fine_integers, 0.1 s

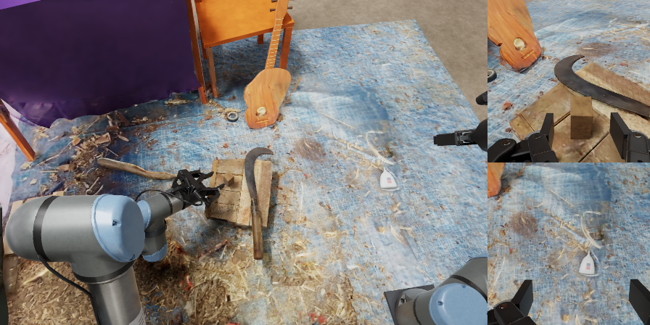R 374 -513 473, 51 -1 -86, -2 -100 0, 87. L 496 96 163, 51 -74 -45, -84 -54 -5, 54. Camera 2 71 1135, 49 -7 -87, -14 -99 0
37352,-51281,47323,30256,-263,8357,8740,49607,9613,16328,20374,-11490,12974,5439

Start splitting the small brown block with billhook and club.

37185,-45031,43400,29806,-349,9485,8741,49357,12804,20294,21505,-10017,12514,5417
